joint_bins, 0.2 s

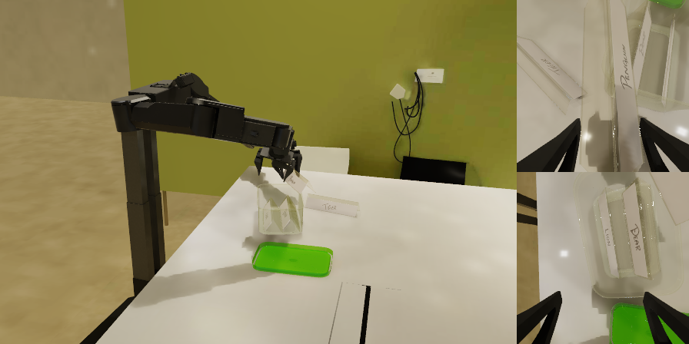R joints -98 26 113 -65 -105 65 69, 474 -120 201, -25 22 -94, 96 17 -22, 83. L joints 38 -39 -42 102 57 -10 -62, 465 125 114, 40 -54 -74, -79 -61 2, 60. Camera 992 -1666 807, -32 88 -34, 94 34 0

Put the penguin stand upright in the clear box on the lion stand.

128 128 128 128 128 128 128 213 134 134 122 123 131 114 128 48
